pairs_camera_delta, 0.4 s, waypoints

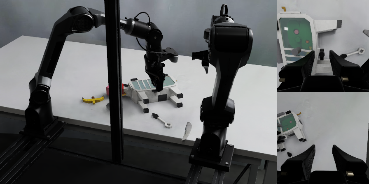R 269 -80 1285, 7 54 84, 99 7 -13, 44. L 74 -27 1393, 20 83 53, 29 46 -84, 37. Camera 740, 0 -87 -49

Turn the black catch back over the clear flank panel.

R: position x=+0 y=+0 z=+0 grip=-1 | L: position x=-1 y=+5 z=+3 rotation rx=-0.3 ry=-0.4 rz=+0.7 grip=+1
